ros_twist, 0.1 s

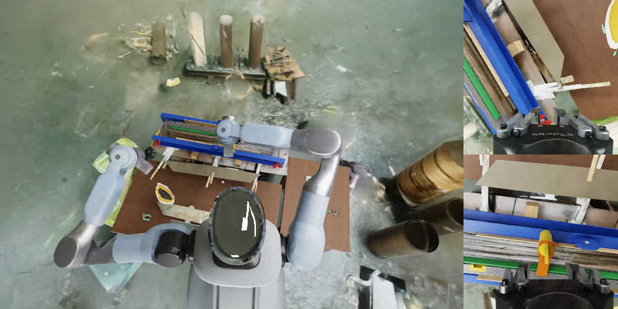R 522 38 738, 39 -2 -92, 3 100 0, 54. L 437 414 743, 50 -5 -87, -66 63 -41, 21. Camera -101 0 1794, 46 3 -88, 4 -100 -2

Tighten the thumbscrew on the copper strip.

right_twist: {linear: {x: -0.085, y: 0.005, z: 0.068}, angular: {x: 0.01, y: 0.06, z: -0.03}}
right_gripper: {position: 0.095}
left_twist: {linear: {x: 0.000, y: 0.000, z: 0.000}, angular: {x: 0.00, y: 0.00, z: 0.00}}
left_gripper: {position: 0.020}
